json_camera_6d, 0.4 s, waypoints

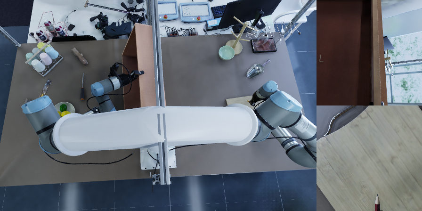R 725 -28 1645, 1 31 95, -46 84 -27, 6. L -104 -205 1329, 79 -38 48, 37 -31 -87, 11. Camera 1633, 0 -31 -95
{"right": {"position": [0.725, -0.028, 1.645], "rotation": [0.886, 0.438, -0.154, -0.464, 0.843, -0.271], "gripper": 0.006}, "left": {"position": [-0.104, -0.205, 1.329], "rotation": [-0.486, -0.868, 0.106, 0.372, -0.315, -0.873], "gripper": 0.011}}

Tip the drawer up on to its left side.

{"right": {"position": [0.726, -0.028, 1.645], "rotation": [0.886, 0.437, -0.152, -0.463, 0.844, -0.271], "gripper": 0.000}, "left": {"position": [-0.140, -0.203, 1.328], "rotation": [-0.505, -0.852, 0.139, 0.294, -0.321, -0.900], "gripper": 0.000}}
